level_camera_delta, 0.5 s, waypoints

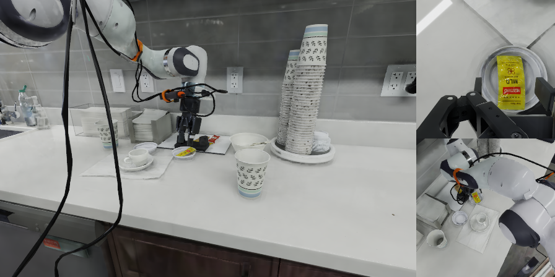R -93 283 726, -16 94 -30, -58 16 80, 66. Camera 343, -1 35 94, 100 2 0

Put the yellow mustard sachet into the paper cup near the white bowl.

R500501502501499500501
